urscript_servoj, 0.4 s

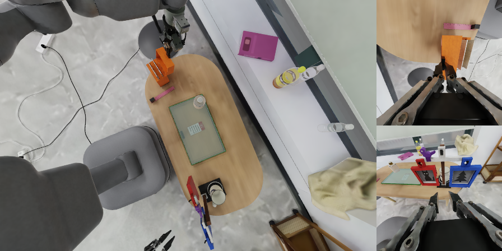R joints -147 45 40 116 33 25 9, 167 -343 213, 81 15 -57, 19 -98 0, 29. L joints 3 -46 35 -42 14 2 87, 471 486 169, -25 -5 -97, -95 -17 26, 8. Camera 411 54 841, 2 6 -100, 93 -37 0
servoj([-2.5616, 0.7862, 0.6995, 2.0318, 0.5715, 0.4402, 0.1507]) # right
rq_move(171) # right
servoj([0.0579, -0.8099, 0.6047, -0.7258, 0.2452, 0.0321, 1.5202]) # left
rq_move(232) # left

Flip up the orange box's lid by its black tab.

rq_move(167) # right
servoj([0.0572, -0.8065, 0.6046, -0.7278, 0.2441, 0.0308, 1.5216]) # left
rq_move(197) # left
